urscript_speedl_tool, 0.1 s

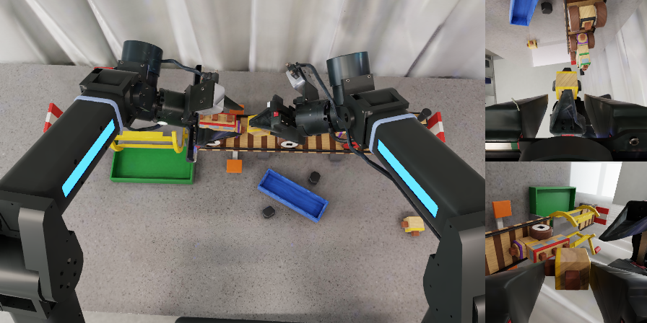R 28 606 282, -81 57 14, -58 -81 -6, 42. L -18 581 280, 90 43 0, 7 -14 99, 46. Camera 845, -1 94 33, 100 1 0

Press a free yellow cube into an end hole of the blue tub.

speedl(in_tool([0.005, 0.002, 0.000, 0.00, 0.00, 0.00]), a=5) # right
rq_move(255) # right
speedl(in_tool([0.000, 0.000, 0.000, 0.00, 0.00, 0.00]), a=5) # left
rq_move(113) # left
